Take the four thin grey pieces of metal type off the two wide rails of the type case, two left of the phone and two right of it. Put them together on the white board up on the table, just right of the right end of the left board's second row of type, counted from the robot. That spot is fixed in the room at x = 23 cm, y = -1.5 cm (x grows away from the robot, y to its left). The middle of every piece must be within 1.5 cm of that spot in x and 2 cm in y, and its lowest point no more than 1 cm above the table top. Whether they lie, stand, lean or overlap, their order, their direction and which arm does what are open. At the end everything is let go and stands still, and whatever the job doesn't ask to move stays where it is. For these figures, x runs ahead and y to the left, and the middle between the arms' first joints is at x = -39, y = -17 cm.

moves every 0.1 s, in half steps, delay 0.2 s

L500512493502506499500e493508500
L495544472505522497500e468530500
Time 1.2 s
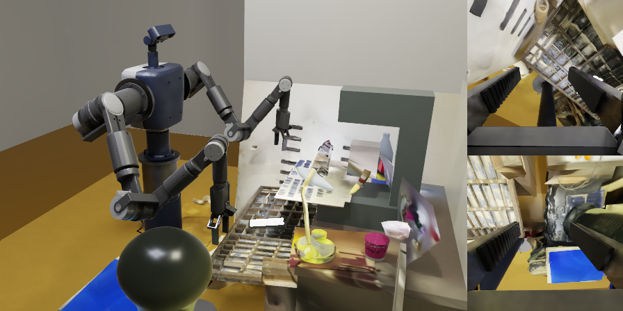C520 R486692571500600498462498408075e425659569 L556679769495600502536504407075e508656763

L486582444507540495500e440554500
L468612415507554495500e413568501
L444628390503562498500e396574501
L417630372497562499500e387568502
L400618372492558503500e390556503
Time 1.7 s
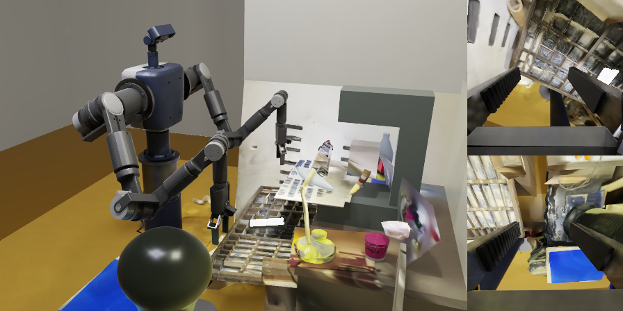C520 R486692571500600498462498408075e425659569 L555697755503600506506506400075e496666764

L400592394492548506500e407540503
L428556433493528505500e441524502
L465522473497510502500e474510501
L488506496
L494502499
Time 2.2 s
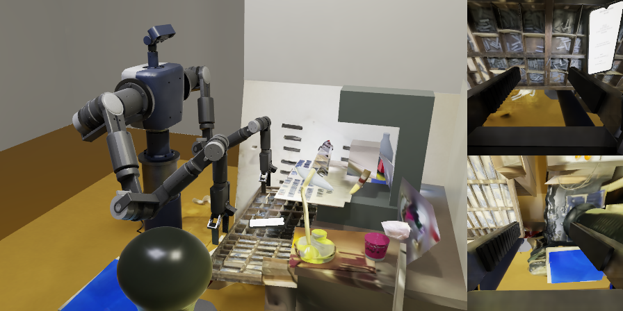C520 R486692571500600498462498408075e425659569 L537719730504600499467501406075e475677764

L494500499
L494500499
L496500498
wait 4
L498500501503548501460
L500500500504594499460
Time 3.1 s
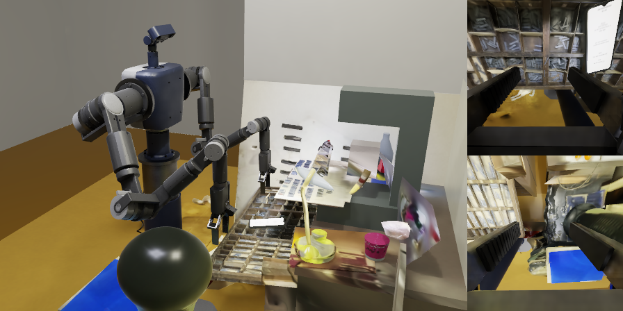C520 R486692571500600498462498408075e425659569 L536719729504600499466500406075e475677765

L506500505503556498460e547506558
L507500510503508498476e524504532
L505500507502500499495
hold
hold
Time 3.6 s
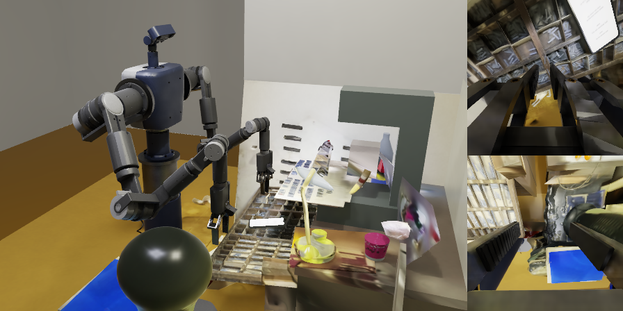C520 R486692571500600498462498408075e425659569 L535719729503600499431501428020e481679774

L503522498499502498500e491508511
L510570493497504492500e474520533
L507606495499506491500e460528547
L495592503501506494500e467522540
L493542507e484510519
L496510505
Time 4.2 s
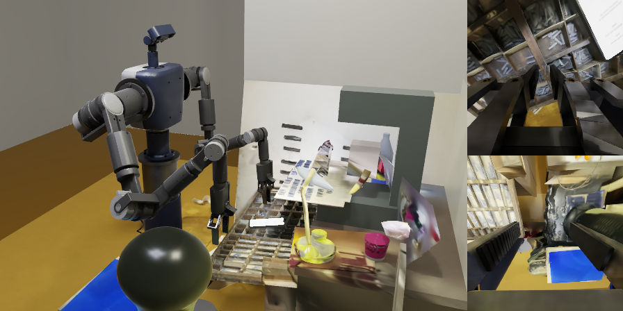C520 R486692571500600498462498408075e425659569 L538733727509600497429504430020e477682779

hold
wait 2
L500502500498500501495
L499504503498500501495
L499502503e520500525
L501504502e525498529
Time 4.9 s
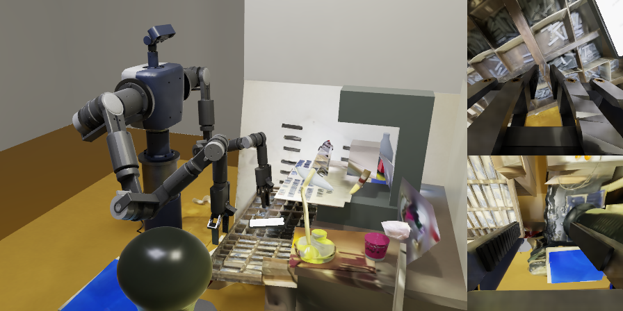C520 R486692571500600498462498408075e425659569 L537737728509600497428504430017e475683781

L506504505
hold
L500502500
L498504501e520498522
Le524496525
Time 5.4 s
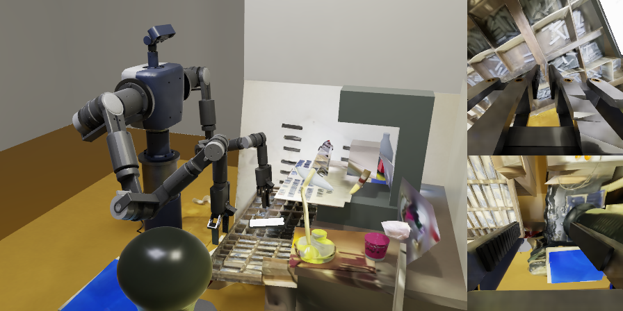C520 R486692571500600498462498408075e425659569 L537738728509600497428504431014e478683785

L506504505
L503504501
hold
L500504500
L500506500e516496516
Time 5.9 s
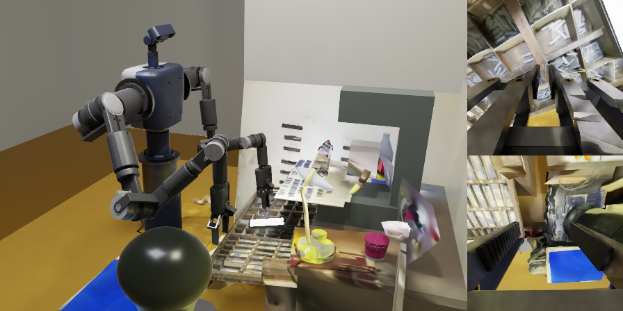C520 R486692571500600498462498408075e425659569 L537738728509600497428504430014e481682788

Le519496516
L503502505
L501504502
hold
L500502500
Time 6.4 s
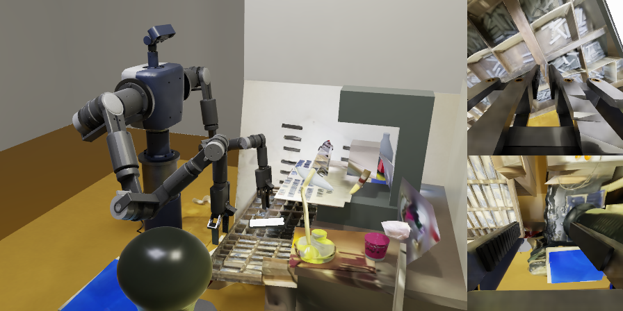C520 R486692571500600498462498408075e425659569 L537739728509600497428504430014e483682791

L500504500
Le511496509
Le512496511
L501502502
L500504500
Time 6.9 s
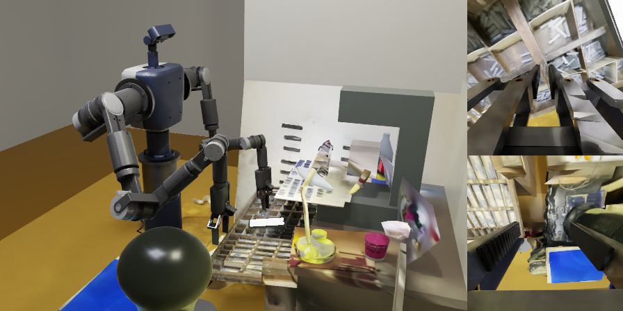C520 R486692571500600498462498408075e425659569 L537740728508600497428504430014e483682792

L500504500
L500504500
L500500500
hold
hold
L498498501
L497496499
L499498498
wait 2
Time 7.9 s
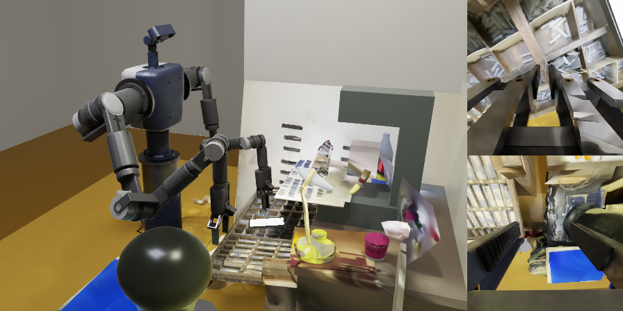C520 R486692571500600498462498408075e425659569 L537740728509600497428504430014e484682792

L500500500500500500491
L500500500500500500491
hold
L498500501500500500505
hold
hold
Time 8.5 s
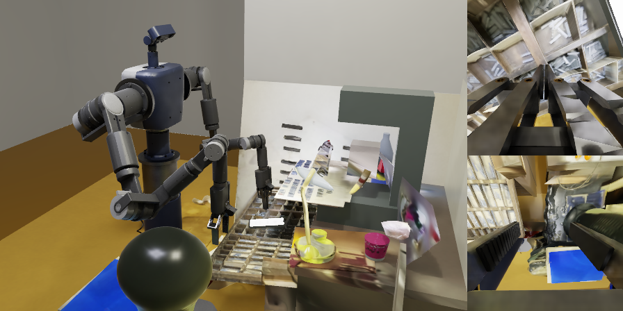C520 R486692571500600498462498408075e425659569 L537740728509600496428504430001e484682792

L500494500
L500486500
L501462497
L498442494
L499418481498492501500
L497402475499484503500
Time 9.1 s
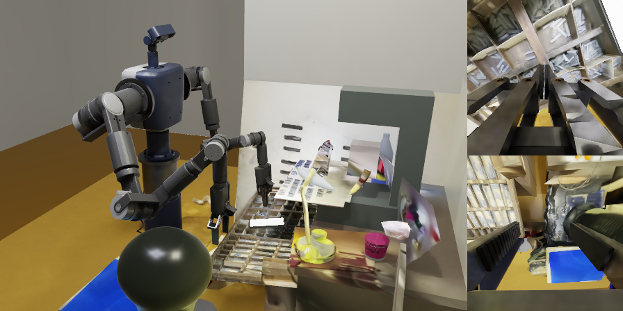C520 R486692571500600498462498408075e425659569 L537735729509600497428504430001e486681790

L502396467498482501500
L506396467498480501500e546460439
L514396464498482504500e557450439
L528396466499482503500
L536400461498480501500
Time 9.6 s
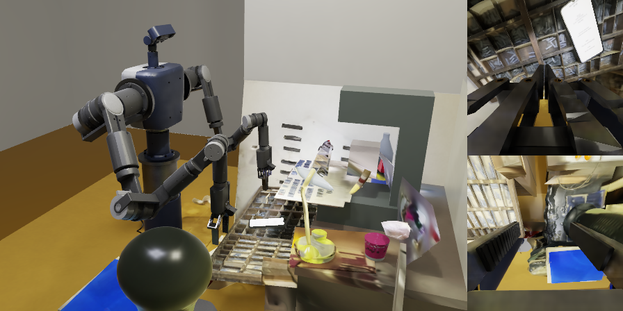C520 R486692571500600498462498408075e425659569 L536710724505600499440503420002e494673776

L542404455498482501500
L552410455499482503500e571416459
L560414454498482501500e578408473
L572420463500482500500
L573426462499480503500
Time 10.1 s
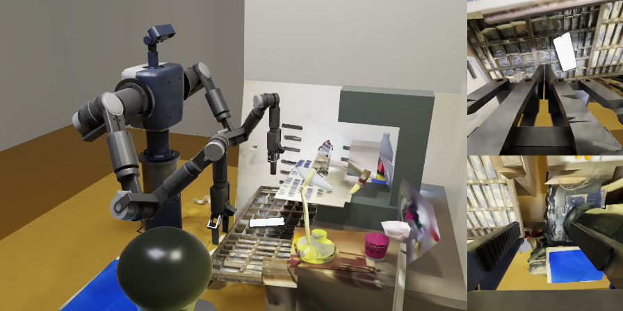C520 R486692571500600498462498408075e425659569 L545686713501600500455500411002e508655760

L570428447499488503500e562388477
L568426436e562374481
L543452468
L513480494
hold
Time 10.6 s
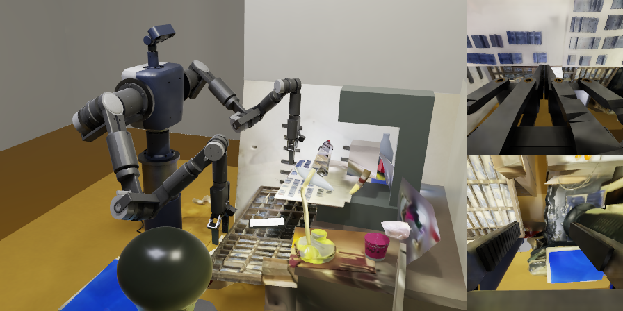C520 R486692571500600498462498408075e425659569 L562669700499600499465499406002e522630754

hold
L505506489502502499500e504492502
L515522468502506499500e516474506
L527540455502506499500e527454511
L540550463e532442515
L545546484502494499500e529444514
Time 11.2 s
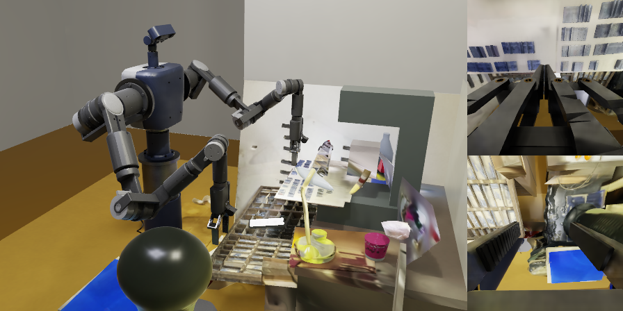C520 R486692571500600498462498408075e425659569 L565672694500600499462499407002e525624754

L536530500502492499500e518462509
L519510506e508482504
L505500504
hold
hold
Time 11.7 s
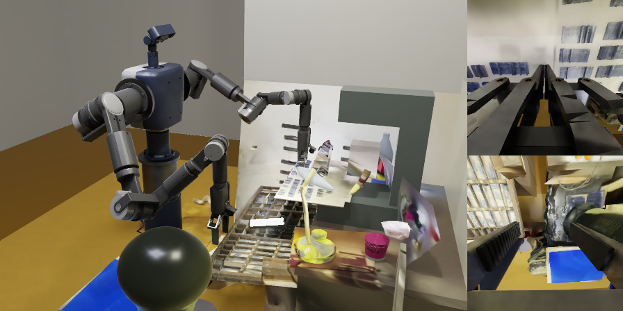C520 R486692571500600498462498408075e425659569 L572680690500600500465500406002e530614757

hold
L499502498
L500504500
L500506500
L500506500
L500506500
L500504500
L500504500
L500506500
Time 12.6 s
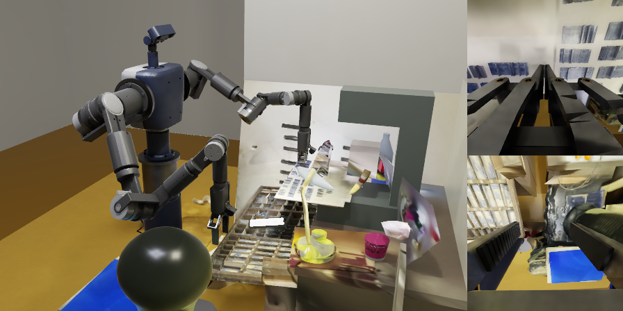C520 R486692571500600498462498408075e425659569 L572681690500600499465499406002e530615757

L500506500e506492505
L497506499e506492505
L502504503
L501506502
L500506500
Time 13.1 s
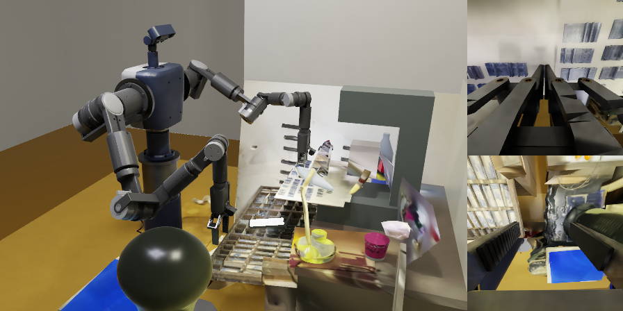C520 R486692571500600498462498408075e425659569 L572682690500600500465500406002e531614758

L500506500
L500500500
L500500500
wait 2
L500498500500500500519
L500496500500500500519
L500482500500500500513
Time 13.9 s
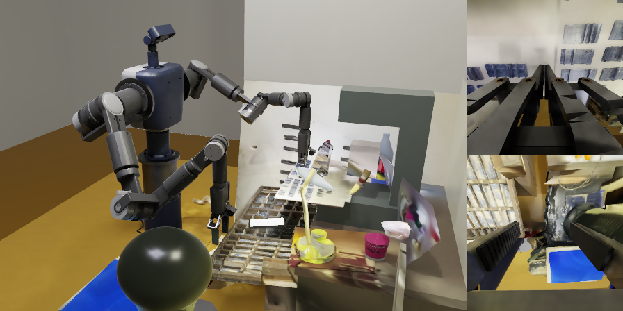C520 R486692571500600498462498408075e425659569 L572682690500600500465500406004e531614758

L500470500
L481456511
L460448523
L444446536
L435448542
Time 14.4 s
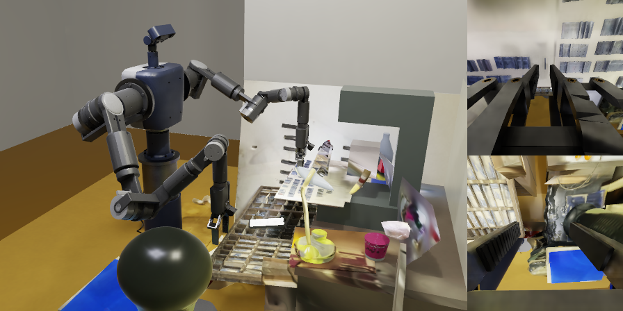C520 R486692571500600498462498408075e425659569 L569675692500600500465500406019e532614760

L431448545
L431448545
L463472523
L492492503
hold
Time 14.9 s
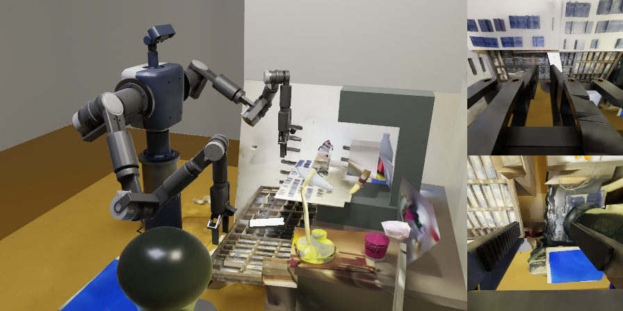C520 R486692571500600498462498408075e425659569 L552662703500600500465500406019e534620768

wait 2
L500510500e497510502
L499536498497502499500e488536503
L495572496494504499500e476572507
L489604498493504500500e459602511
L479630505492504503500e441624516
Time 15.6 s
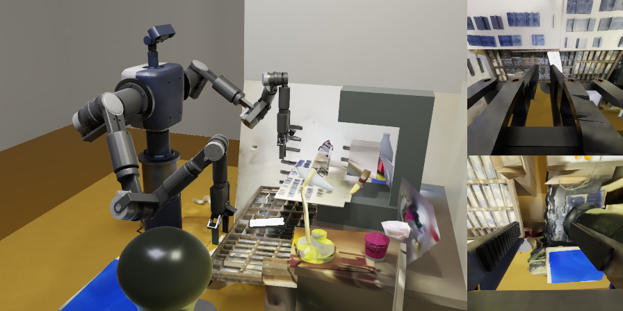C520 R486692571500600498462498408075e425659569 L552666703501600499465499406019e531627769

L469648514494504502500e419638524
L459656526493502500500e401642532
L449658542496498501500e383638539
L440652558497496499500e370626543
L435644571502496499500e361610545
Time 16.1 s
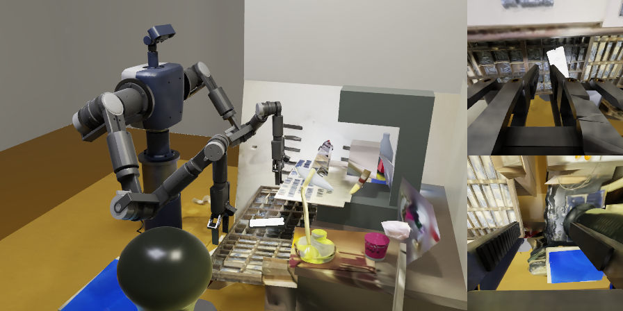C520 R486692571500600498462498408075e425659569 L548701707504600492462494408019e513658775

L430630582504496499500e361590545
L432606581507496500500e373568541
L439586578507494500500e388548535
L451560560506496501500e416532529
L466534538e449516518
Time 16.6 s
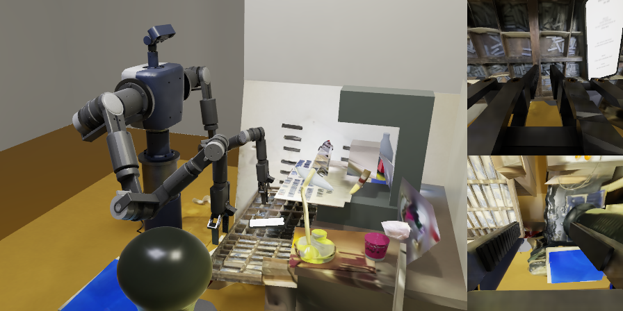C520 R486692571500600498462498408075e425659569 L534732726509599495464498407019e481682785

L483514514e478506507
L497504502
hold
hold
hold
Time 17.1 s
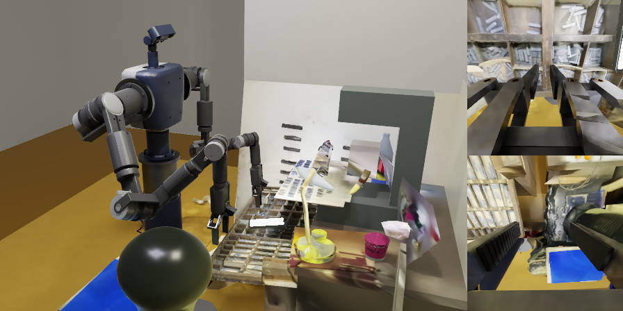C520 R486692571500600498462498408075e425659569 L529739732508600497466500406019e471686789

L497502499502498499495
L497504499502496499495
L497504499
L498502501e515500519
L497504502500496500500e517500522
L502502506
L501502502
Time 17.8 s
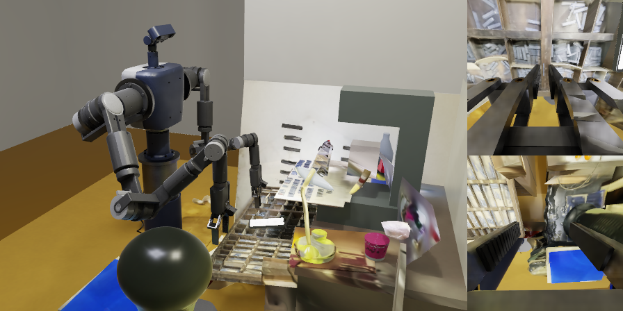C520 R486692571500600498462498408075e425659569 L528739732508600497468500405014e471686790

L500504500
hold
L500504500e513498515
L500504500e517498518
L503502505
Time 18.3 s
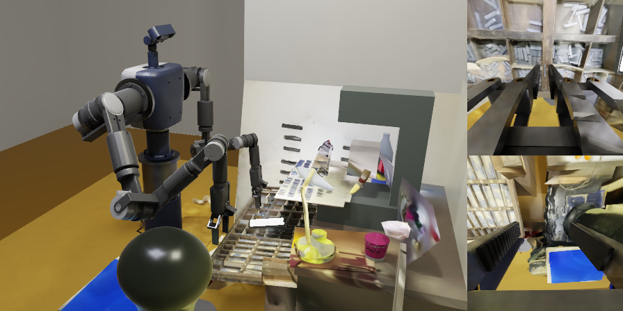C520 R486692571500600498462498408075e425659569 L528740732509600497469500405014e472686791

L502502503
L500504500
hold
L500504500
Le510498510
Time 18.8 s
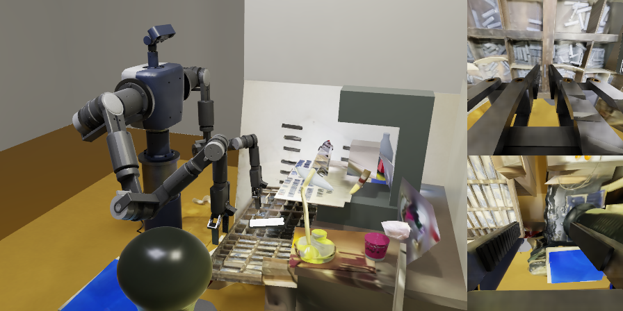C520 R486692571500600498462498408075e425659569 L528741732509600497469500405014e474685794

L501502502e511498512
L502502503
L500500500
hold
L500498500
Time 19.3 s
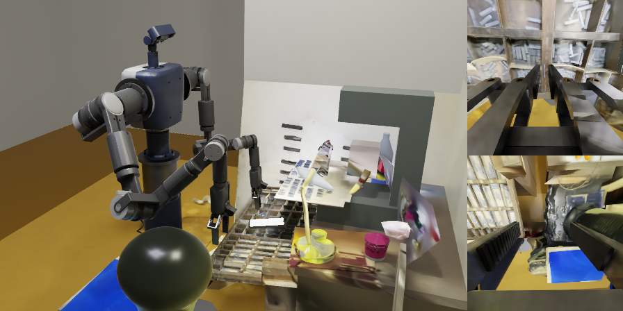C520 R486692571500600498462498408075e425659569 L528741732509600497468500405014e475685795

L498496501
L500498500
hold
hold
L501500502500500500492
L500500500500500500492
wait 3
